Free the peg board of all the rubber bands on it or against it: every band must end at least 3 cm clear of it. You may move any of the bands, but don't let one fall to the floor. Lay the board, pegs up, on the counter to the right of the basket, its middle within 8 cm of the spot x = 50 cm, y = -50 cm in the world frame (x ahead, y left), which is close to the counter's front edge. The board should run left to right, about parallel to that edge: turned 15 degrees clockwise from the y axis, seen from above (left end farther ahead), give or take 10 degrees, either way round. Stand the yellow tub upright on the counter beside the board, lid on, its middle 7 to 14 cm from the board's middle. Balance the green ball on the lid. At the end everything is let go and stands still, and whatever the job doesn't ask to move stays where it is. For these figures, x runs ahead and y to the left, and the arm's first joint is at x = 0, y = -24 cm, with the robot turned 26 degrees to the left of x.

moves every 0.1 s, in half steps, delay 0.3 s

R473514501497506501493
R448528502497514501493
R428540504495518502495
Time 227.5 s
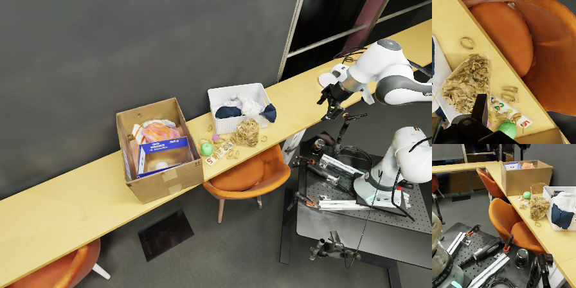C554 R620678426476597509494508400089e745615369

R411548501493520501493
R404550502492522503493
R400546502492522503493
R397542503490524502493
R396540505490524502493
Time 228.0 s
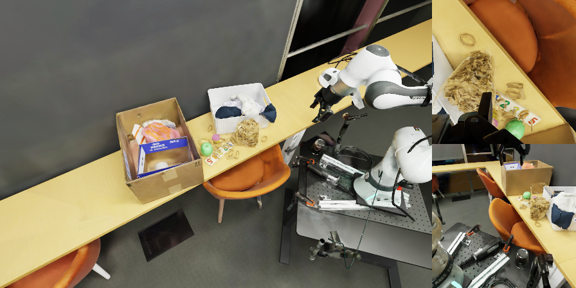C554 R614683426475596510488507401082e740613370

R396538505490524502495
R394540505490524502493
R394540505492524503493
R394542505492524503495
R395542504492524503493
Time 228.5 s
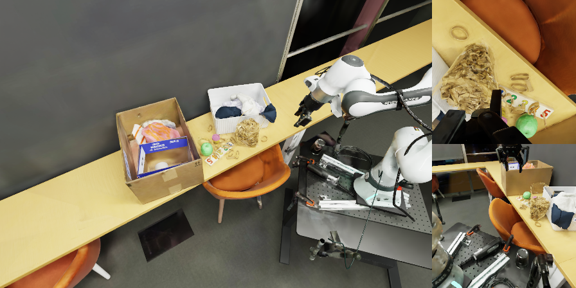C554 R597693427475596510473503404066e722606375

R393544503490524502493
R393542503490524502495
R392544505489524504487
R393546507491524505487
R395548508491526505490
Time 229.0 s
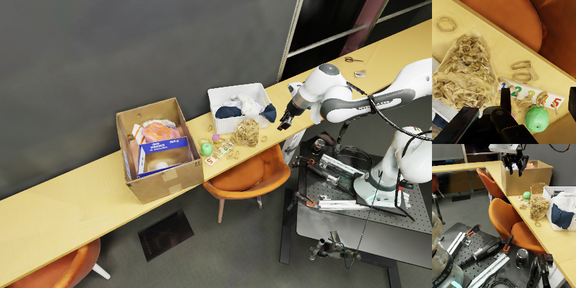C554 R581702428475596510460499409053e704605380

R395550506491526505500
R395552506489526504500
R395552506489526504500
R396556509489526504491
R398558510491526505491
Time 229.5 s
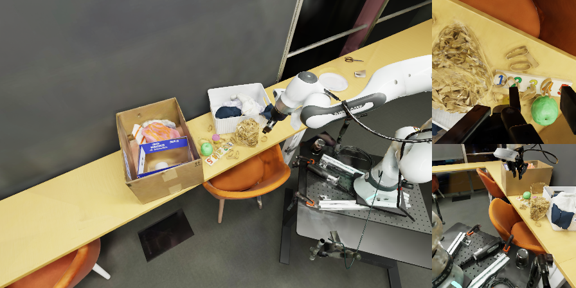C554 R567710429475596510448495415040e688607384

R398560510491528505494
R401562509491528505500
R402562512489528506500
R404564512489528506500
R405566515490530507500
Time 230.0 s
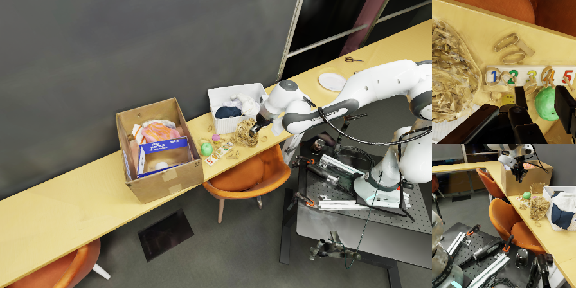C554 R550722430474596509434490425030e670614389

R406568516490530507500
R409568515490530507500
R430550513494522504500
R438546515494520504500
R445540514494518504500
